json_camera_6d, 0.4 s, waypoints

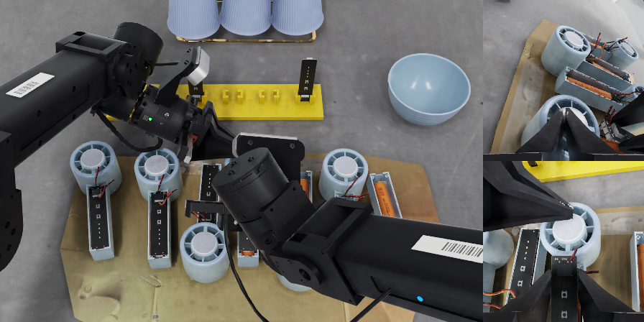R 8 42 730, -21 -19 96, 97 8 23, 20. L -1 -14 766, 89 39 25, 4 48 -88, 0. Camera 700, 0 -55 -83
{"right": {"position": [0.008, 0.042, 0.730], "rotation": [0.118, -0.979, -0.163, 0.971, 0.079, 0.228], "gripper": 0.020}, "left": {"position": [-0.001, -0.014, 0.766], "rotation": [0.459, -0.787, -0.413, 0.036, 0.481, -0.876], "gripper": 0.000}}

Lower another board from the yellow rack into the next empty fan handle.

{"right": {"position": [0.014, 0.043, 0.732], "rotation": [0.114, -0.980, -0.162, 0.970, 0.075, 0.230], "gripper": 0.007}, "left": {"position": [-0.003, -0.009, 0.777], "rotation": [0.503, -0.773, -0.387, 0.071, 0.483, -0.873], "gripper": 0.000}}
